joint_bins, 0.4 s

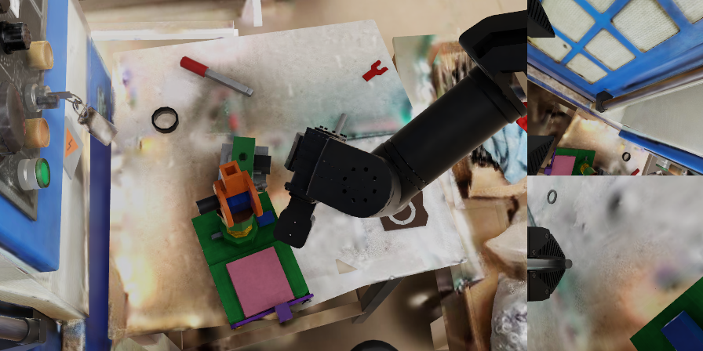R joints -88 -59 127 -125 30 60 77, 404 -354 26, 17 -46 -87, 93 36 -1, 10. L joints 136 39 -172 -118 -164 69 48, 265 234 528, 54 -9 -84, -16 -99 0, 108. Camera 169 35 1039, 26 -26 -93, -71 -71 0

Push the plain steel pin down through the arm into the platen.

104 80 105 102 96 77 114 0 128 128 128 128 128 128 128 255
